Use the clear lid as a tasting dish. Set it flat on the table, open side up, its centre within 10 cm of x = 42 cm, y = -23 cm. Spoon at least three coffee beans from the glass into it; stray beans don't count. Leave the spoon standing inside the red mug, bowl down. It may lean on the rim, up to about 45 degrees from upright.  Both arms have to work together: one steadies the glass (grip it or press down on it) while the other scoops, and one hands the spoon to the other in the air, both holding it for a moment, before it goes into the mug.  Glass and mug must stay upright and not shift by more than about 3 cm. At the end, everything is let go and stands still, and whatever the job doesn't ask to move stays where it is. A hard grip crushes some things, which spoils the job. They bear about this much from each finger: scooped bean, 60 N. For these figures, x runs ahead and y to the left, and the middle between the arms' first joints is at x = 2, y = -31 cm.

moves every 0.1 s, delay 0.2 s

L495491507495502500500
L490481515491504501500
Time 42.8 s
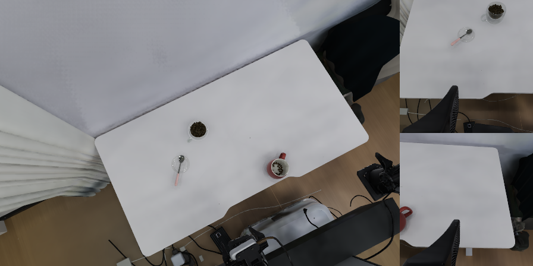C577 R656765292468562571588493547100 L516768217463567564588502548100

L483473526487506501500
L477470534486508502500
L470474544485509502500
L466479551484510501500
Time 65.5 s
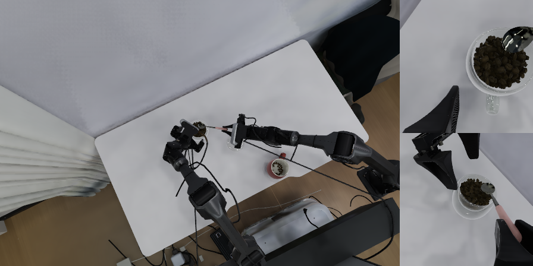C577 R511816321421556527504461592011 L477833319532583546584498446099

R495503506535478487490 L510517516
R496503505530481489490 L508513513
R497502504526483490490 L507509511
R498502502516490494490 L505503509
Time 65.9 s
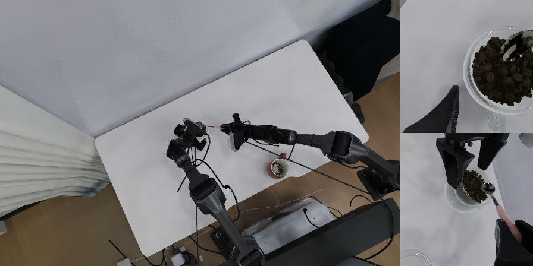C577 R509817323422556528478434572011 L480840322532583545583498445099

R499500501508495497490 L503499507
R500500500503498499490 L502497506
L502497506
L502497506
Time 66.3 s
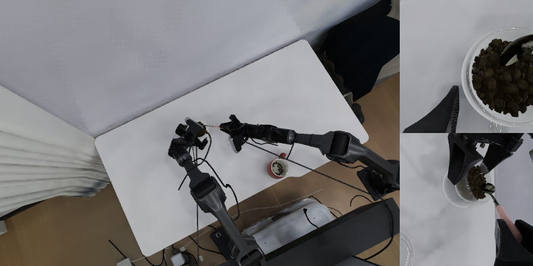C577 R509818324422556528466425556011 L481842323532583545583498445099

L502497505
L502498504
L502499502
hold
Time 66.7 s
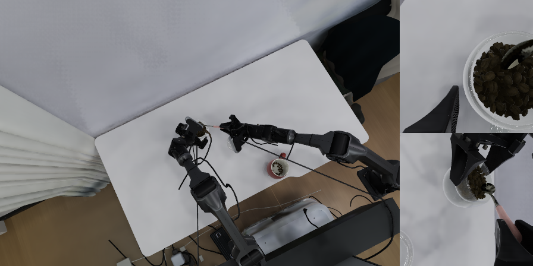C577 R509818324422556528465424555011 L481842324532583546583498445099

hold
hold
hold
R500503501 L499499500500500500486
R501507501 L500499500500500500486
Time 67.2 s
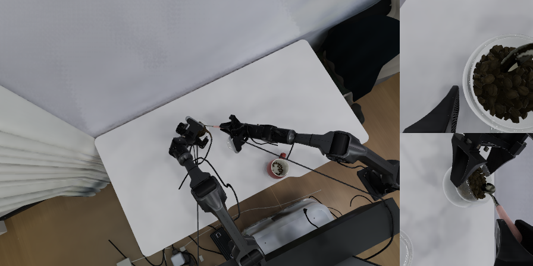C577 R509818324422556528465424555011 L481842324532583546583498445099

R501511501 L500499500500500500490
R501514502 L500500500500500500490
R500513501 L500500500500500500490
R499510501 L500499500
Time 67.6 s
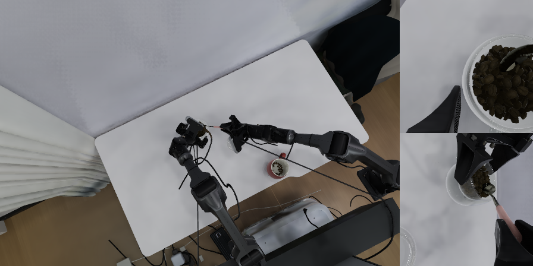C577 R509820324423557528464425555011 L481842324532583546583498445095

R498507498494504504490
R497504495488508506490
R496504493480513509490
R496505491474516510490
